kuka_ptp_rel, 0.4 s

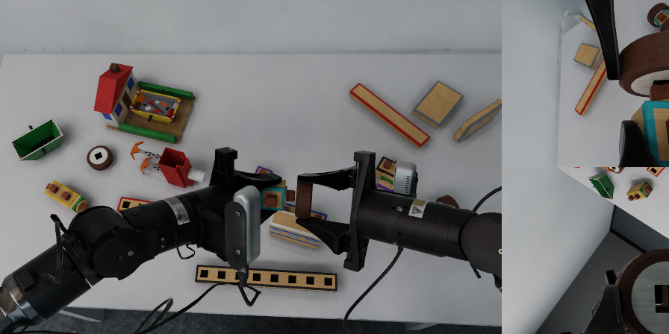R joints 31 59 -49 59 38 72, 204 -46 299, 37 84 -41, -80 6 -59, 51. L joints -48 66 -53 -27 23 84, 215 2 293, 43 -76 -49, -71 5 -71, 31. Camera 1 -6 849, 41 6 -91, 1 -100 -6

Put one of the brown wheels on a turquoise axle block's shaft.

R: PTP_REL {A1 0.00, A2 0.00, A3 0.00, A4 -0.06, A5 0.00, A6 0.00}
R: GRIP(8.8)
L: PTP_REL {A1 -0.30, A2 0.24, A3 -0.16, A4 0.49, A5 -0.22, A6 -0.59}
L: GRIP(0.0)
